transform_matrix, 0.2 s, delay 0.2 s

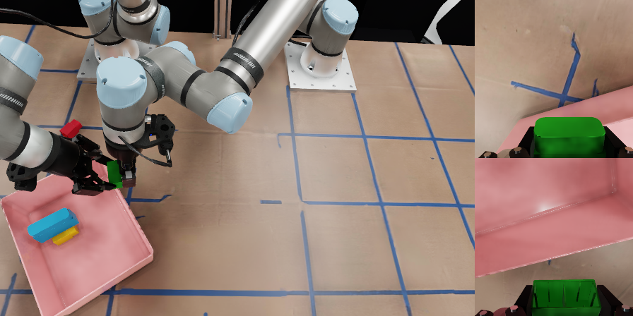R 550 -258 154, -13 48 -86, -97 -26 0, 63. L 540 -223 149, 5 -20 -98, 96 27 0, 62. Camera 877 -5 825, -49 7 -87, 1 100 7
right matrix: 0.224 -0.966 -0.132 0.550 -0.835 -0.260 0.484 -0.258 -0.502 0.002 -0.865 0.154; gripper: 0.063
left matrix: -0.264 0.963 0.054 0.540 0.942 0.269 -0.200 -0.223 -0.207 -0.002 -0.978 0.149; gripper: 0.062

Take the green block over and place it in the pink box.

right matrix: 0.222 -0.966 -0.133 0.550 -0.835 -0.259 0.485 -0.258 -0.503 0.004 -0.864 0.154; gripper: 0.029
left gripper: 0.022
